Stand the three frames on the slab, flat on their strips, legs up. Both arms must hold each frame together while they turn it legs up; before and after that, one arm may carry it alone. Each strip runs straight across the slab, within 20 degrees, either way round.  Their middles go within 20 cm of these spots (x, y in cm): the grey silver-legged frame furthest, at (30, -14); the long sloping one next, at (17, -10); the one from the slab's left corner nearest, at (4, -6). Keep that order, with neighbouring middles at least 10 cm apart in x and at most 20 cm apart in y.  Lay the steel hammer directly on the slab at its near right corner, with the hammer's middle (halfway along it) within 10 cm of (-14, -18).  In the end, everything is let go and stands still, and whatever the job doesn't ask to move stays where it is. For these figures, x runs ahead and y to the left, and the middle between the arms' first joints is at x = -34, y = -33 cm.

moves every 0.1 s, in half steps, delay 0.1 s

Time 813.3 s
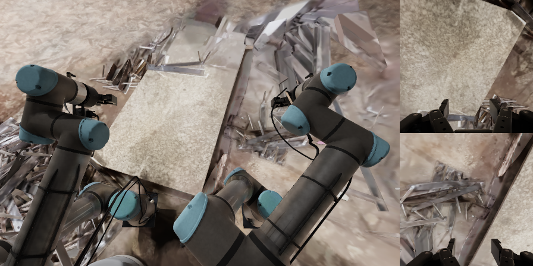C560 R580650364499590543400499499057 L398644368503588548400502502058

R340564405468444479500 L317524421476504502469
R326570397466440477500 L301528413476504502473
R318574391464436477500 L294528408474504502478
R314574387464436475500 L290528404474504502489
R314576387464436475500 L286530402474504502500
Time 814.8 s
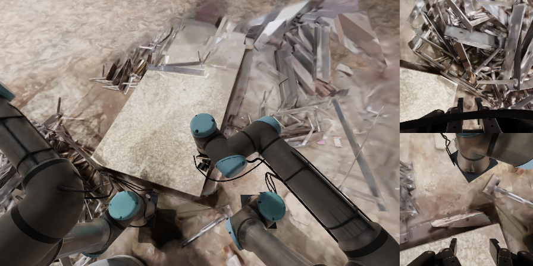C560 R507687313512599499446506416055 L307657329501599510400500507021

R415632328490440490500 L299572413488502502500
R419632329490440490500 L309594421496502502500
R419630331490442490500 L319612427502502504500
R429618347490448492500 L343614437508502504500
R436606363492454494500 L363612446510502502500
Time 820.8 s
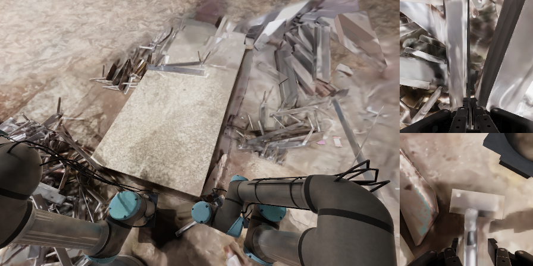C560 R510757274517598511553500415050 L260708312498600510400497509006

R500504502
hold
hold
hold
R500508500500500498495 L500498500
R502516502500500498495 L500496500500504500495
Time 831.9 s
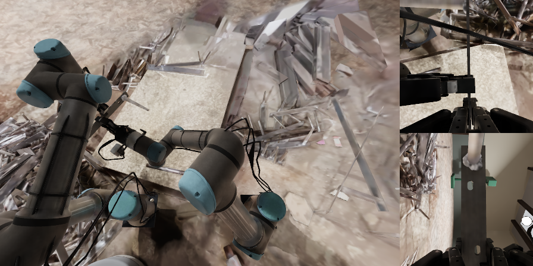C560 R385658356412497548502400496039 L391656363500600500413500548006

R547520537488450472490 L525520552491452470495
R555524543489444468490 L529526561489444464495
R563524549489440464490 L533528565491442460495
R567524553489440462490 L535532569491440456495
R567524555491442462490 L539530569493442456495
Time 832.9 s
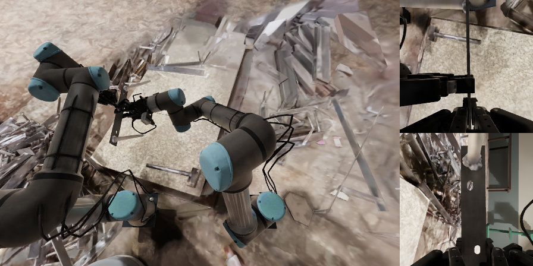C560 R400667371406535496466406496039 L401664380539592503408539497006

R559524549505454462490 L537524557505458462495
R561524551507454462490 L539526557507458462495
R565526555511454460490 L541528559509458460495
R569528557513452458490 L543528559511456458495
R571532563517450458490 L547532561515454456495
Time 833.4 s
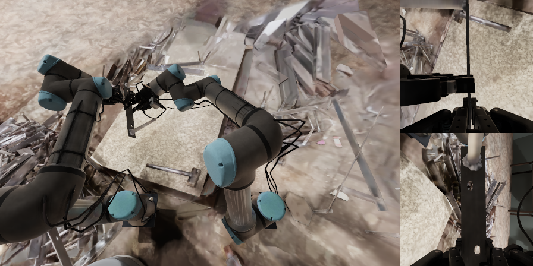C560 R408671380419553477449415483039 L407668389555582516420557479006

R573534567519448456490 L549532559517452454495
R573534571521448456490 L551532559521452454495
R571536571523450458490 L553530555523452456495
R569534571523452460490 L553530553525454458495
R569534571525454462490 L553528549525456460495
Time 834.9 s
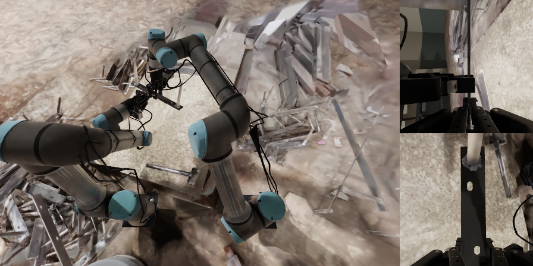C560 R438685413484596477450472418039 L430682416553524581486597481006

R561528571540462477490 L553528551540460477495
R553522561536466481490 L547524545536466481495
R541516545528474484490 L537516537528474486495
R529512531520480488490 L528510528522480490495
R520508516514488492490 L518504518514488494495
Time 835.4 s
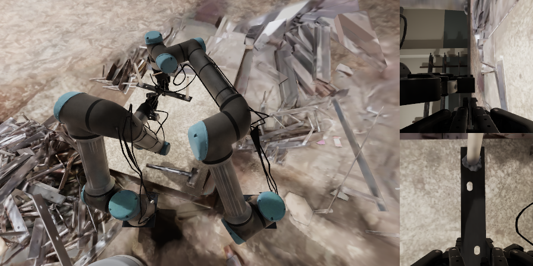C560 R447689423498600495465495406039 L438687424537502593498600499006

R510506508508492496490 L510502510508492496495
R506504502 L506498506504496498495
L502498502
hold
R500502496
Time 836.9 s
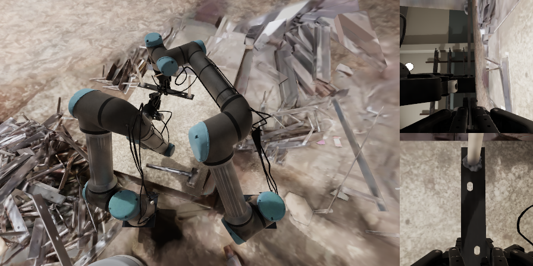C560 R449690426500600500469500405039 L440688426533498594500600503006

R500500496 L496496492502500500515
R498500496 L490500476500500500510
L487504460
L473502434
L463500413496500502500
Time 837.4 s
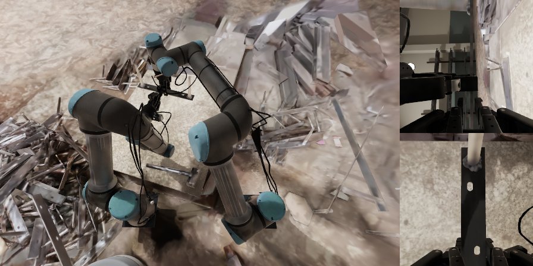C560 R449691425500600500469500405039 L439687424534497594500600503021

R502504508 L444490395488502508500
R506512516 L428482385480502516500
R511534536500500498490 L414472386472504522500
R519556556 L406466390464506527500
R523590574 L402462398459506529500
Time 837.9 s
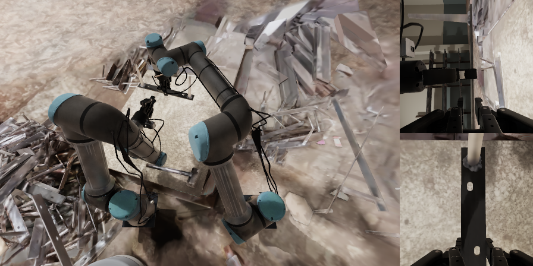C560 R449692426500600500470500405039 L431685410534505594495600497021

R527614586498502496490 L400460404455508531500
R525644578 L402460410455508531500
R521668566 L404460412455508531500
R515690544 L405460414457508531500
R512706526 L405458416457508531500
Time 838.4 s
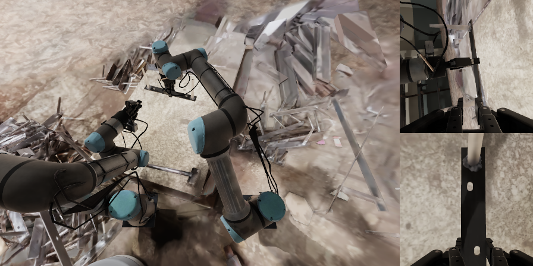C560 R452709437501600499469500405039 L416679396535531588478594475021

R508704514 L403456416457508531500
R506698506 L401454414455508531500
R506672502 L396454406453506531500
R506646502 L390454398451506531500
R504612500 L380458382447502529508
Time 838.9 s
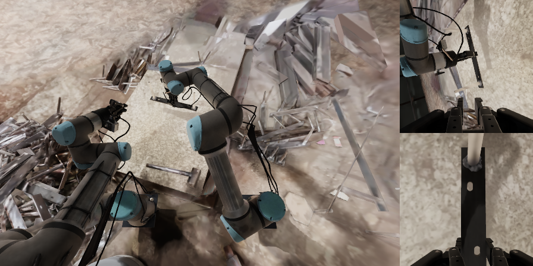C560 R453738440502600499469500405039 L401672385531555577462582456021

R504584500 L370462370446498527508
R504556500 L359472352442492523508
R504538500 L349480337442488519508
R504524502 L341488327440484515500
R504516502 L337492321440482513500
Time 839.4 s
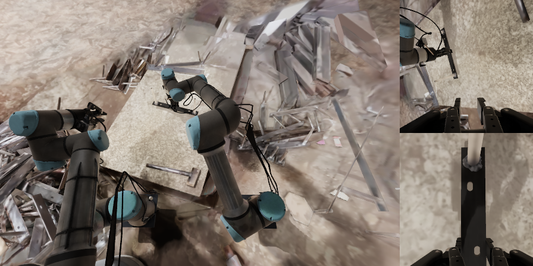C560 R453749439502600499469500405039 L381667366520579559453560435029

R504512502500500500518 L337494317438480513500
R504508502500500500518 L335496315438480513500
R504508500500500500518 L335496313438478513500
R502506500500500500518 L335496313438478513500
R502496500500500498517 L341496311442476511500
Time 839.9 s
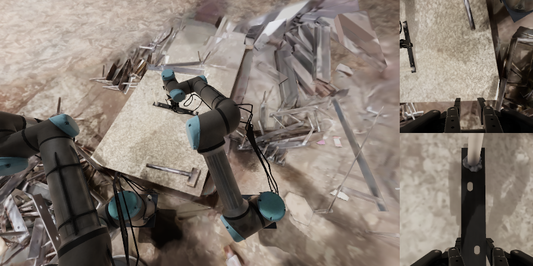C560 R453751440502600499469500405048 L355666339509594533458533416029

R502486498 L347496309446476511500
R500454498 L367500302458470511500
R500420500 L388504294468466513500
R498372500 L416510283484458516500
R498332500 L440514273496454518500
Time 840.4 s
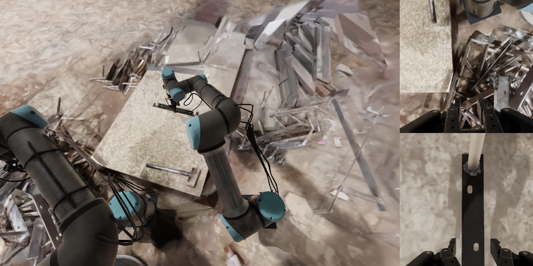C560 R454747440502600499469500405057 L333665311499600509470508405029

R498302500 L460520267508448520500
R498280500 L472522261514446522500
R498280498 L480524262518442522500
R498284498 L484526264518438520500
R498322496 L484528270516432518500
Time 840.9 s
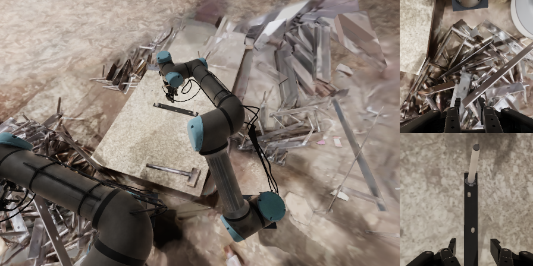C560 R453720440503600499469500405057 L326667276486599510495510401029

R498358496 L484530276514426516500
R498406496 L485530300510426512500
R500440496 L485530320508428510500
R500466496 L488526362504440506500
R500480498 L492522396504452504500
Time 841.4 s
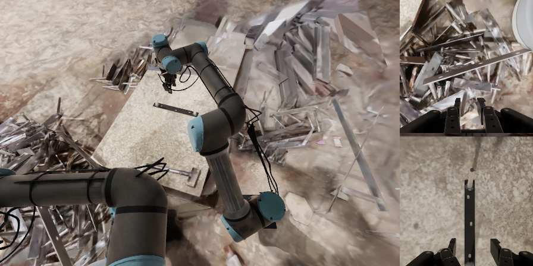C560 R453701440502600499469500405057 L323671245474596510530517406029

R498488498 L495516434502470502500
R498490498 L499512460500482500500
R498492498 L500508478500490500500
R498494498 L500506490
L502506494
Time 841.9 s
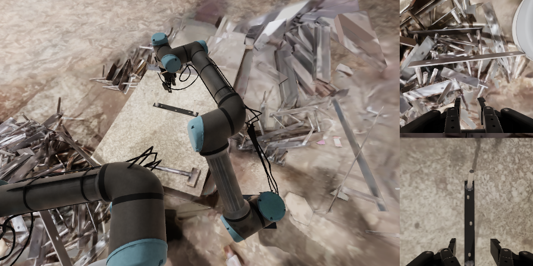C560 R453699440503600499469500405057 L322673234471596506545519413029

L502506496
L502506498
L502504500
L500502500
hold
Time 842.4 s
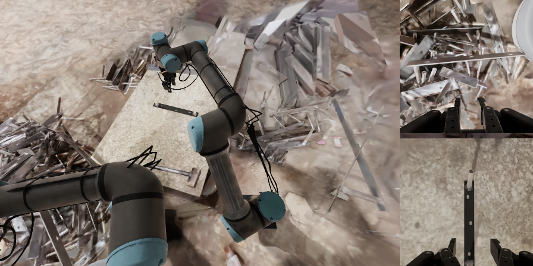C560 R453699440502600499469500405057 L322673234471596506546519413029

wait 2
L500506502500510500500
L500514502502518502500
L500534506502542504500
L502552506504564504500
L504574508506588506500
L504588510508606508500
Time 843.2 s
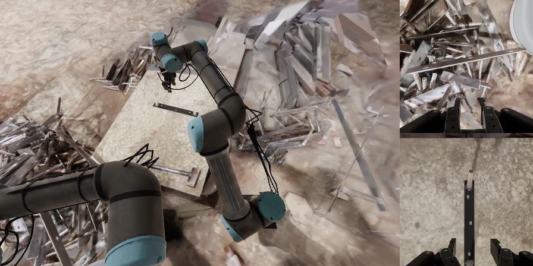C560 R453699440502600499469500405057 L322677234472595511532520407029

L504598512510618510500
L506604512510624512500
L506608512510628512500
L508610512510630512500
L508616518510628512500
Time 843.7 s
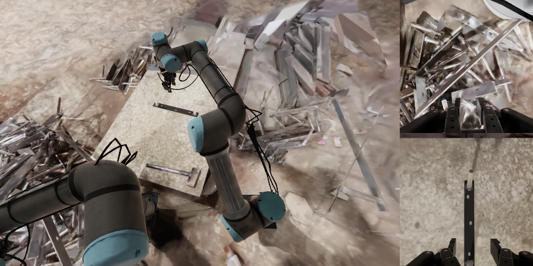C560 R453699440502600499469500405057 L323692236481594530473524407029

L510620522512626512500
L507616530510612510500
L507614536510600508500
L507594534508576506500
L507576530506556504500
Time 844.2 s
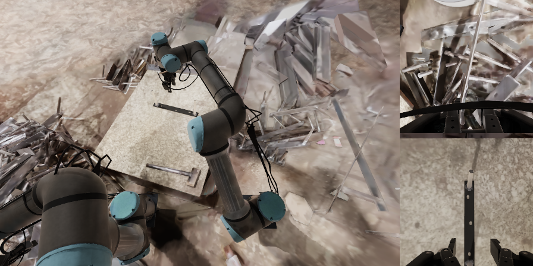C560 R453699440502600499469500405057 L324709239498591541423525442029

L504548520504534504500
L502528514502520502500
L502516508500510502500
L500508504
L500504502
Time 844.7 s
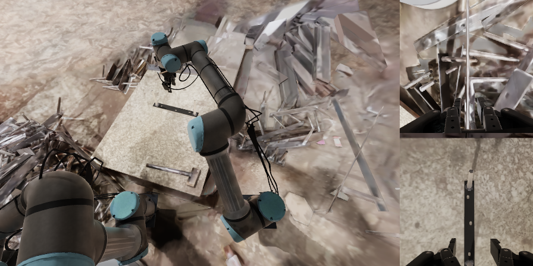C560 R453699440502600499469500405057 L325716242504591542413524458029

hold
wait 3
L502504502
L502510504
L504524510
L504536514
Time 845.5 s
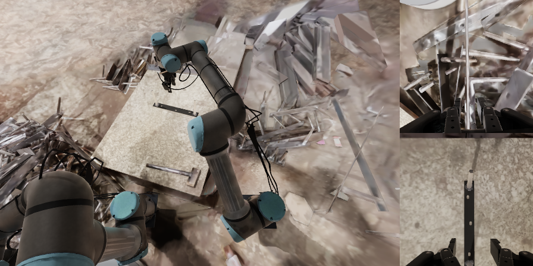C560 R453699440502600499469500405057 L325717243504591542412524458029

L504544520
L504550522502500500500
L504550522
L504548522
L504542520
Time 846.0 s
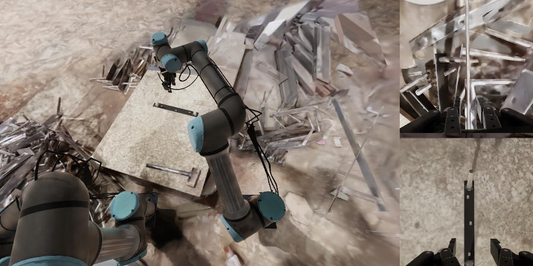C560 R453699440503600499469500405057 L325724245505591542412524459029

L502538520
L502530516
L500522512
L500514508500500500485
L500508504500500500485
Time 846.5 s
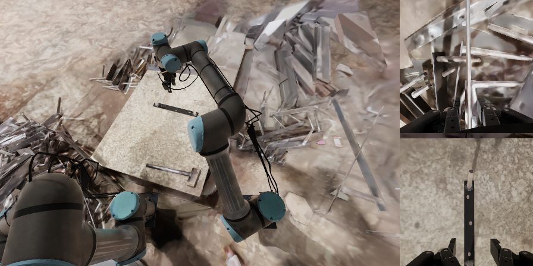C560 R453699440503600499469500405057 L326729248505590542412524459029

L500504502500500500480
L500502502500500500480
L500502502500500500480
L500502502500500500486
L500502500500500500489
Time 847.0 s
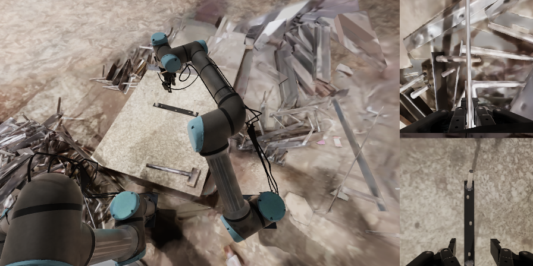C560 R453699440502600499469500405057 L326730248505590542412524459010

L500500500500500500492
L500500500500500500494
L500500500500500500494
L500498500502500498494
L502496500502502496494
L504488500502506490494
L506480502504510486494
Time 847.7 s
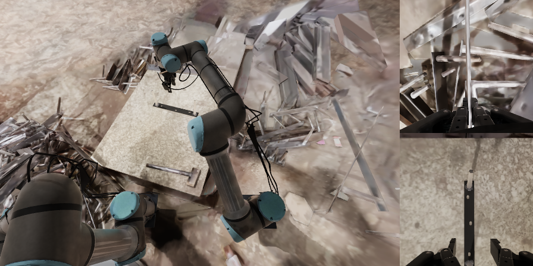C560 R453699440502600499469500405057 L326730248505590543412524459007

L510468504504514484494
L512460506506518484494
L518448510506520490494
L522438512506522496494
L522418512502520504494
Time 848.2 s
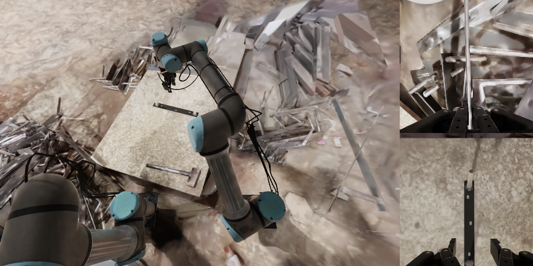C560 R453699440502600499469500405057 L328726249515588544412532466007

L520402510498518512494
L514380508488514512494
L510362506478510510494
L508342502466504499494
L508326500456498491494
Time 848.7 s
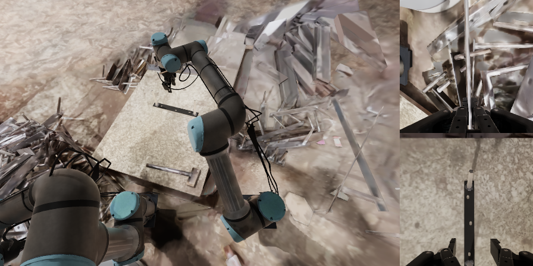C560 R453699440502600499469500405057 L331711251516590540408529473007

R502496490500504504500 L506316510452486485494
R504492480500510508500 L506310520450476481494
R511482450500524520500 L497320556458456483494
R515468422501536530500 L490330590468440485494
R522454384501554544500 L482346630478422492494
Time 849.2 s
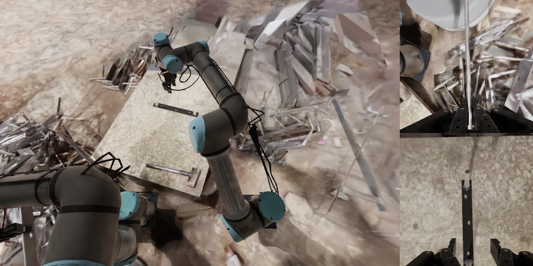C560 R453698437499600499465499406057 L331685254522596520413528458007

R529444352501568556500 L473356660486410496494
R533434327501580564500 L469366677492402498494
R537430309501586570500 L467372685496400500494
R540426299501590574500 L469376687498400500494
R542424293501592576500 L469378687500400500494
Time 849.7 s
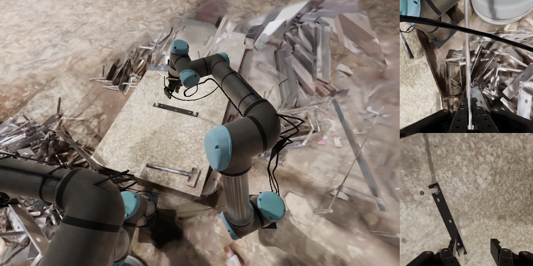C560 R457689416472596506437486424057 L327665277515597520442526422007

R538424293501592578500 L485388682500404502494
R532426293499590580500 L503400674500406502494
R514430298495580586500 L539422659500410502494
R497432304492572592500 L571442645500412502494
R475438320490556594500 L602460632502418502494
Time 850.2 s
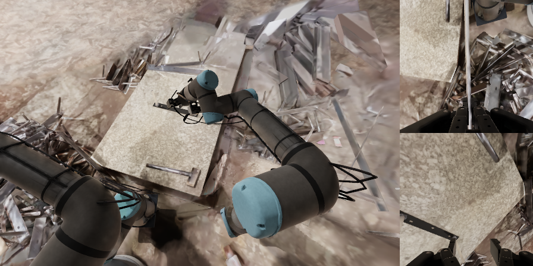C560 R462678386443577527420455459057 L326650303504597524487524404007

R457444333490544596500 L622478620502420500494
R445450351490530592500 L630486610502424500494
R436454361490522590500 L634492604502428500494
R436458371493516586500 L632494598502430500494
R436462377493512584500 L632496594502432502494
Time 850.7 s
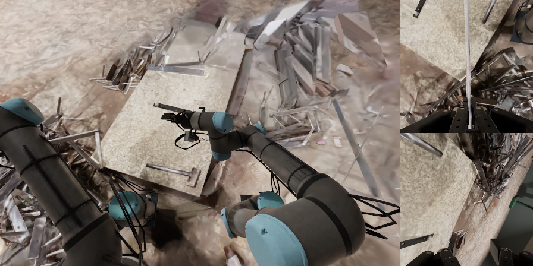C560 R455669363421545541444420479057 L343646322494597523527524407007

R434464381493512584500 L630496592502434502494
R434464381493512584500 L630496592502434502494
R428460385493512584500 L632496594502432502494
R424458387493512586500 L634496596502432502494
R412454404493510582500 L634496596502432502494
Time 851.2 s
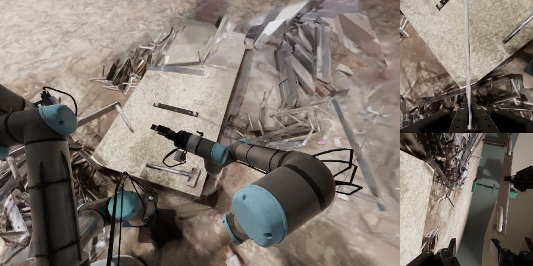C560 R444664346412509546481403484057 L363646337486597519557524421007

R399452424495510576500 L634492594502432502494
R397456456495508560500 L613494580502442500494
R396460482495506546500 L593494566502454500494
R414470501496504528500 L563494543502468500494
R430478513498502516500 L538494527502482500494
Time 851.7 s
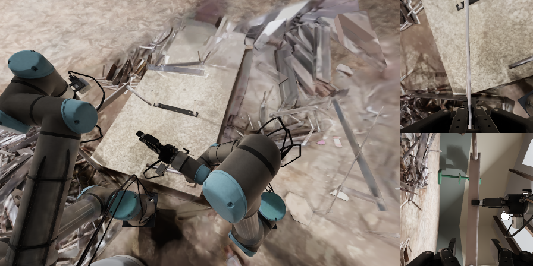C560 R430657337416480551515402486057 L381646350480597514579524444007

R454486511498500508500 L520494514502490500494
R472492510 L510496506
R484496506 L504496502
R492500504 L502496500
R496500502 L500496500
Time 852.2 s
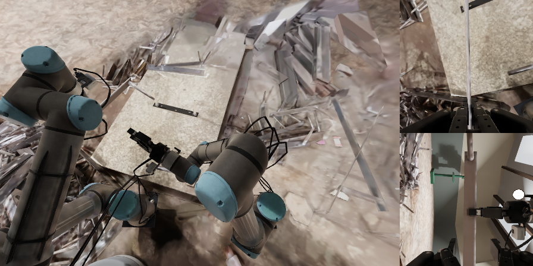C560 R423654339418476551520403487057 L385646352480597513582524449007

hold
hold
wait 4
R490498506
R480494512
R451484529
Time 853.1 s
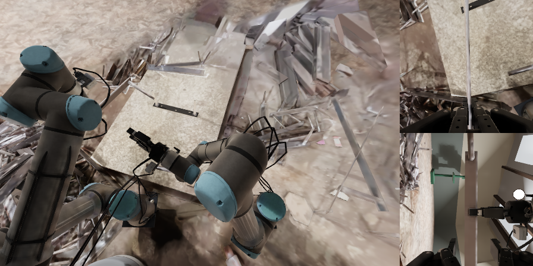C560 R422654339417476551520403488057 L385645352479597513582525449006

R425476545502500502500
R397466564
R377458578
R369456582502498502500
R369456582
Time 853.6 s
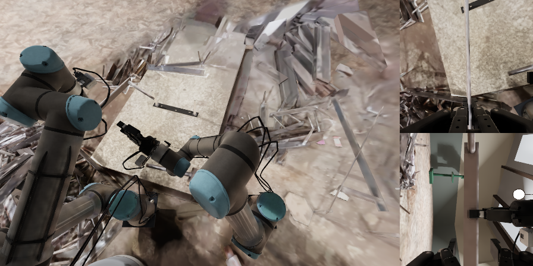C560 R410651346418475551521403487057 L384645352479597513582525449006

R381460572
R395466564
R415472551
R431478541
R451486529
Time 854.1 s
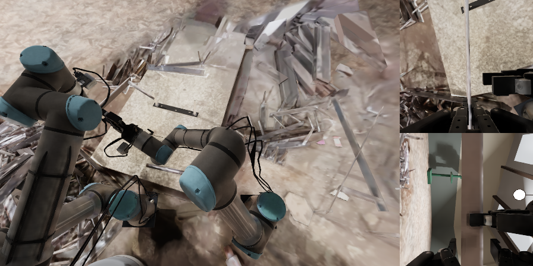C560 R394645357417475550522403487057 L385645352480597513582524449006

R466490519
R480494512500500500489
R488496506500500500489
R492498504500500500460
R496498502500500500460
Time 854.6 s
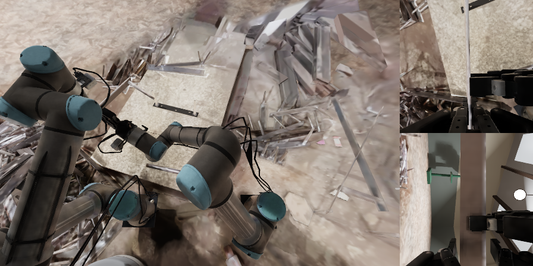C560 R389643360417475550522403487053 L385645352480597513582524449006

R500502506498498496460 L504502504498498498494
R506506508496498494460 L508504508496498494494
R518510516492494486460 L520512516492494486494
R528516524488492480460 L530516527488492478494
R543526539483486470460 L545524541485486466494
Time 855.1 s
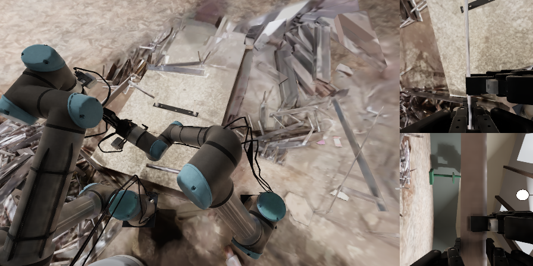C560 R389644361416478550519402489042 L385646353481598512583522450007

R555534549479480460490 L557532553481482458494
R567540557475474452490 L569540563477476448494
R575544563473468446490 L577544571475470440494
R577546565475464442490 L581546573477466436494
R577544565477460442490 L583548575477462436494
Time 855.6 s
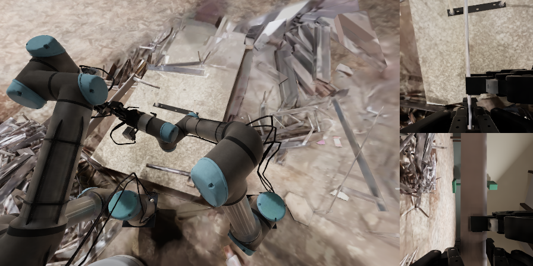C560 R396650369409502542498400501042 L394652361503600500590497457007

R577542565479458442490 L583546573481460436494
R575540563483456442490 L583544573483458436494
R571536561485454444490 L581540571487456438494
R569536559489452444490 L579540569489456440494
R567536557491450446490 L577536569491454442494
